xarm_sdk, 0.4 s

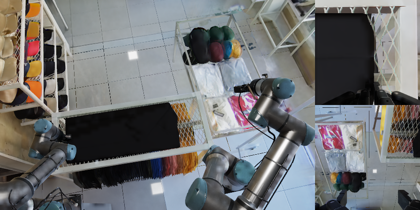R 370 -537 1034, 49 -1 -87, 2 100 0, 88. L 411 469 621, 0 0 -100, 6 100 0, 9. Camera -63 -19 2039, 39 -8 -92, -20 -98 0
right.set_servo_cartesian([370.0, -537.0, 1034.1, 179.8, 29.1, 178.7])
right.set_gripper_position(850)
left.set_servo_cartesian([411.1, 469.0, 620.9, -179.8, 0.3, 176.3])
left.set_gripper_position(91)

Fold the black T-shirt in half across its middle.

left.set_servo_cartesian([410.7, 464.6, 650.8, -179.8, 0.3, 176.4])
left.set_gripper_position(0)
